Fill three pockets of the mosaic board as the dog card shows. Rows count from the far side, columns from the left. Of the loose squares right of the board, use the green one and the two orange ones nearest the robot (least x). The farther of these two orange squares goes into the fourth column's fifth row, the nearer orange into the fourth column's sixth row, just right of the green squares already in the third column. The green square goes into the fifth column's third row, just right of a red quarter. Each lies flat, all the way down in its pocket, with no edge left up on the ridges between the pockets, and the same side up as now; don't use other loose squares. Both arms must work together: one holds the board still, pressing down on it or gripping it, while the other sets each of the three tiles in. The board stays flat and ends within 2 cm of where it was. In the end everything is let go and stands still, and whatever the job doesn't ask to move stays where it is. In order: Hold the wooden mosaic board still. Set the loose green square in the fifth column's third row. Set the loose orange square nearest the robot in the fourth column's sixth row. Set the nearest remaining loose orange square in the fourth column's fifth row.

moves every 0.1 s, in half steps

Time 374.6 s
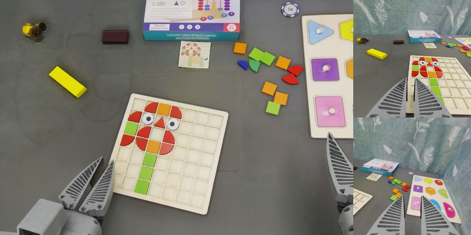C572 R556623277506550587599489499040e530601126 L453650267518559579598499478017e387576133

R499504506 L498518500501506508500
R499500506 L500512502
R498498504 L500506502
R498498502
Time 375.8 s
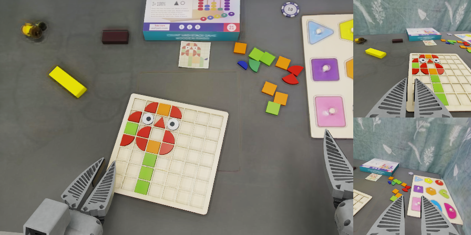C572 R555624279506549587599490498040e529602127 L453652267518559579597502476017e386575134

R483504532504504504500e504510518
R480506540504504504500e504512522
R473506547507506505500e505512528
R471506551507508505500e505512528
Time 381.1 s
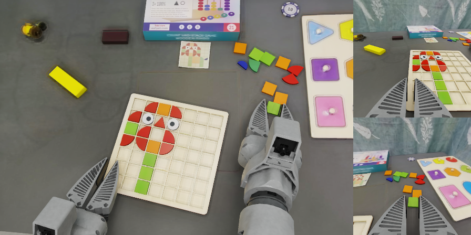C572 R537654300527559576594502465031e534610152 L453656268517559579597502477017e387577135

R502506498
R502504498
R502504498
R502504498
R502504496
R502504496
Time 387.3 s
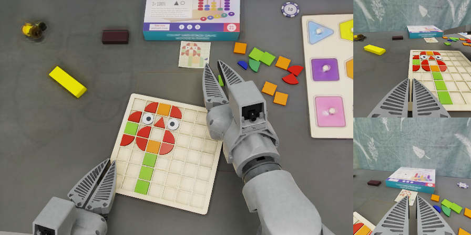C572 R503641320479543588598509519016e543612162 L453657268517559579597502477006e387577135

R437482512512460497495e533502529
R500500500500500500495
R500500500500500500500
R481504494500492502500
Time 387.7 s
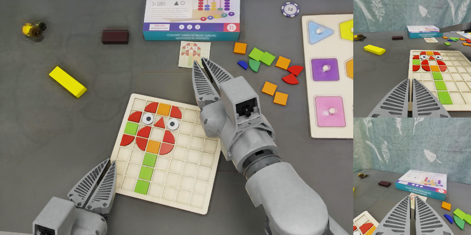C572 R498639321470540587595508529010e545612164 L453657268517559579597502477006e387577135

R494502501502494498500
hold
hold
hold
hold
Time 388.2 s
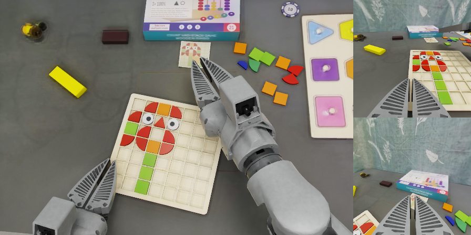C572 R497639321469540586595508530010e546612165 L453657268517559579597502477006e387577135

R500502498500500500523
R500502498500500500523
R500502498500500500513
hold
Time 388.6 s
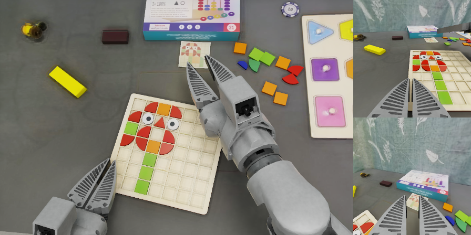C572 R497639321469540586595508531031e546612165 L453657268517559579597502477006e387577135

hold
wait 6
R502500502498502500500e500500504
R509504505496506500500e501500506
R515508509494512501500e503500512
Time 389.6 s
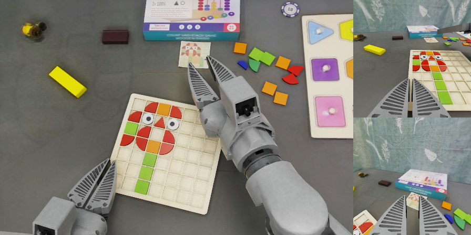C572 R498640321472541587596508527031e546612165 L453657268517559579597502477006e387577135

R523512508492518501500e505500514
R531520505488520499500e506500518
R534526499485522495500e506498521
R535526492485522493500e506498521
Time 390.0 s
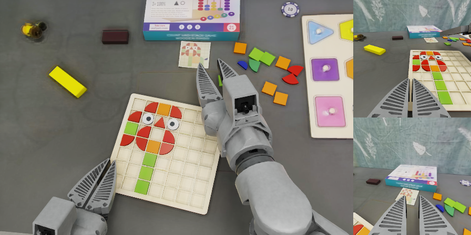C572 R505644321485549586599509512031e547612168 L453657268517559579597502477006e387577135

R535528486485518491500e508498521
R532526483485516489500e508498521
R528520483487514489500e506498520
R523514486491510491500e503498514
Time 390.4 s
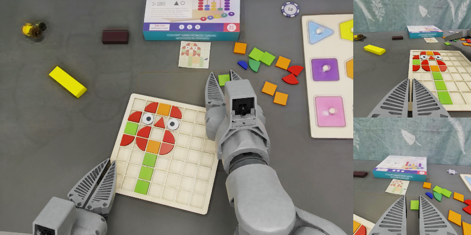C572 R511649317498557582600503500031e548612171 L453657268517559579597502477006e387577135

R515508490495506494500e503500508
R506504495e502500504
hold
hold
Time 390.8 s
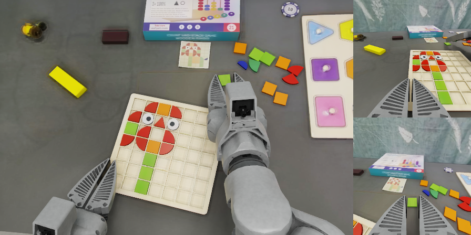C572 R512650316501558581600501498031e548612172 L453657268517559579597502477006e387577135

hold
hold
hold
hold
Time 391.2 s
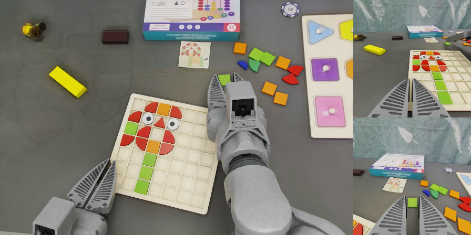C572 R512650316501558581600501498031e548612172 L453657268517559579597502477006e387577135

hold
R500508504
R501514506
R501512510
R501506510
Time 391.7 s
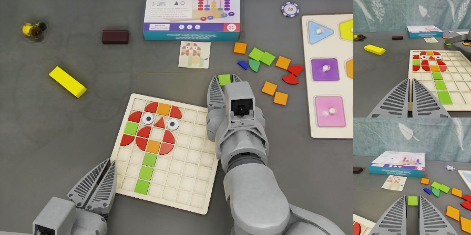C572 R512653316500559581600501499031e549612172 L453657268517559579597502477006e387577135

R503504508
R502504504
R502504504
R502504504
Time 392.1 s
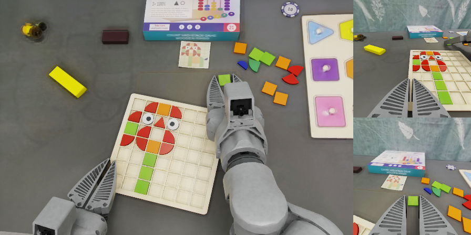C572 R512654317500559581600501499031e549612173 L453657268517559579597502477006e387577135

R502506502
R504504502
R504504500
R504504500
R504504500
R504504500
R504504500
R504504500
R504504500
R504504500
R504504500
R504504500
R504504500
R504504500
R504504500500500500495
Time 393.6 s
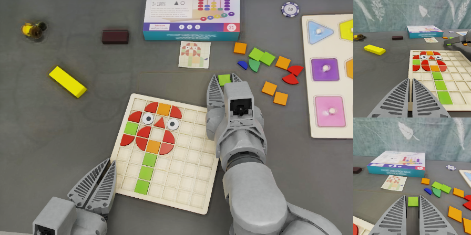C572 R512654317500558581600502499030e549612173 L453657268517559579597502477006e387577135

R504504500500500500495
R502504500500500500494
R502504498498500500494
R502504498498500500494
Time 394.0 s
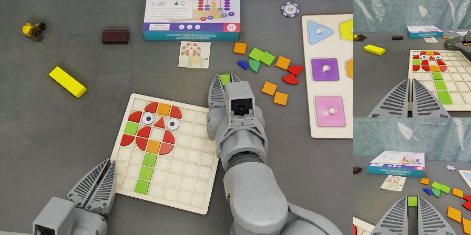C572 R512654318500558581600501499022e549612172 L453657268517559579597502477006e387577135

R500504498498500500494
R500504498500500500495
R500504498500500500495
R502504500500500500507
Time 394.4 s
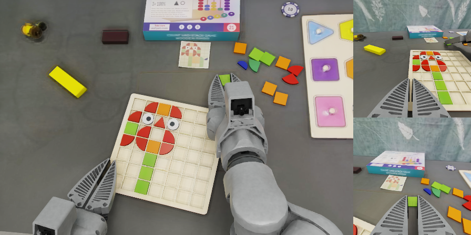C572 R512654317500558581600501499022e549612173 L453657268517559579597502477006e387577135

hold
R502488498
R502474498
R502476502
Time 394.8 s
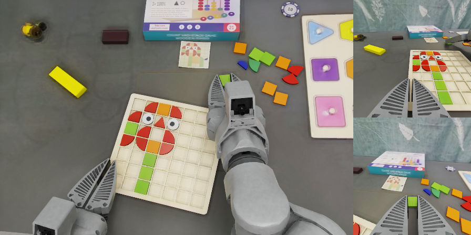C572 R512652317500559581600501499022e549612173 L453657268517559579597502477006e387577135

R500488504
R502492504
R504492504
R504494504
R504494504
R502496504
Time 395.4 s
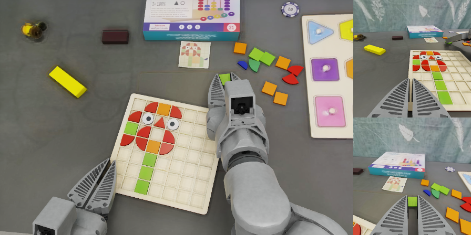C572 R512652317500559581600501499022e549612173 L453656268517559579597502477006e387577135

R502496504
R500496502
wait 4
Re500500502
R494496505500496502500e502500502
R489494511502494502500e504500504
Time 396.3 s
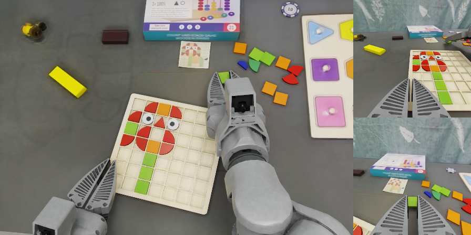C572 R511650318498558581600503500022e549612173 L453657268517559579597502477006e387577135

R485492516504490502500e506500503
R482492518506488503500e510500503
R480488520509486505500e512500503
R478486522508484503500e513500505
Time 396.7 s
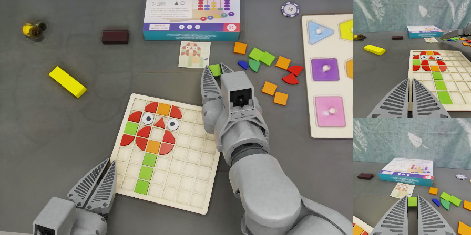C572 R506648322488554583599506510022e550612174 L453657268517559579597502477006e387577135

R472484521508480503500e513500507
R468480519510478503500e515500509
R467480515510476503500e517500506
R467480509510472503500e517498508
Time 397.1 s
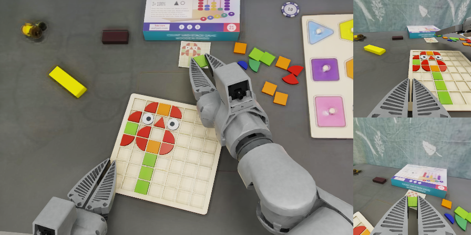C572 R497643325472548583596508528022e553612176 L453657268517559579597502477006e387577135

R464480504510470501500e517498510
R463484494508468499500e519498510
R465488487508466497500e519498512
R468492479508466497500e519498510
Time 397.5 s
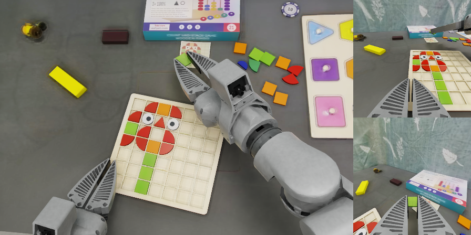C572 R488639323452542577586506550022e556611178 L453657268517559579597502477006e387577135

R471498469506466495500e519498510
R474504460503464494500e519496510
R479508454501464492500e519496512
R487514449501464492500e519496510
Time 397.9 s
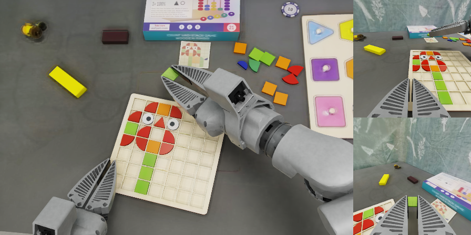C572 R481639314435543563570502571022e560611180 L453657268517559579597502477006e387577135

R494520442499466490500e517496508
R500526438497466488500e517496508
R506526437497468488500e517496508
R514528438495470488500e517496508
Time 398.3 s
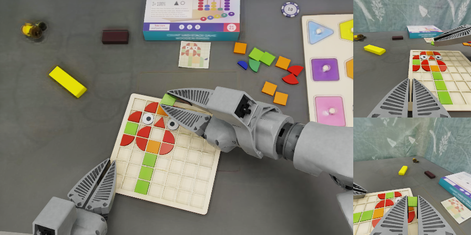C572 R480643303426548547554499584022e563610181 L453657268517559579597502477006e387577135

R518530440495474488500e515496507
R521528446495476488500e513496505
R521526448493478491500e511496505
R522522456493482493500e511496505
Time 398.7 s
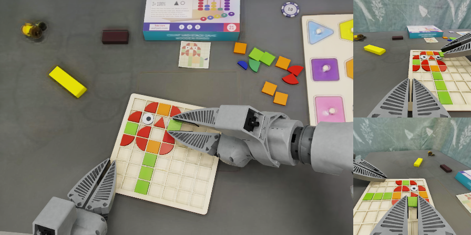C572 R483648289422555530536501593022e565609182 L453657268517559579597502477006e387577135

R521520466495486492500e508498503
R518518474497490492500e506498501
R513512487498496496500e504500500
R510506495e504500500
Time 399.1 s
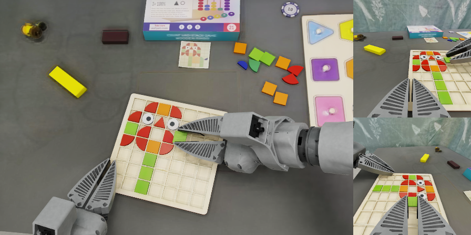C572 R485650285422558524531501595022e566609183 L453657268517559579597502477006e387577135

R506504497
R504504498
R502504496
R502504496
R502504498
R502504498
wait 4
R502504500e500500500
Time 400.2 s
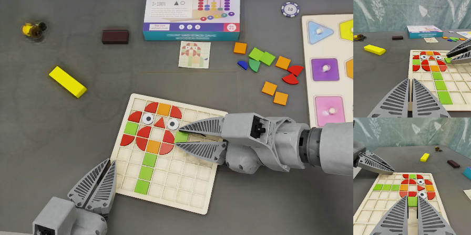C572 R485651285422558524531502595022e567609183 L453657268517559579597502477006e387577135

R506510499e502500496
R506510499e501502494
R502504500e500502496
hold
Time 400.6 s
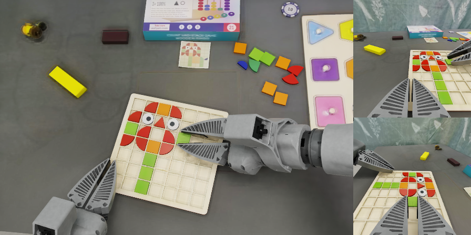C572 R486652285423558524531502595022e567609182 L453657268517559579597502477006e387577135

hold
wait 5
R500500500500500500514
R500500500500500500511
R500500500500500500507
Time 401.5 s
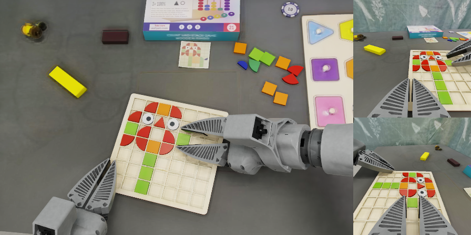C572 R486652285422558524531502595032e567609182 L453657268517559579597502477006e387577135

hold
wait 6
R500494500e502500498
R500484500e502500502
R500480500e504498502
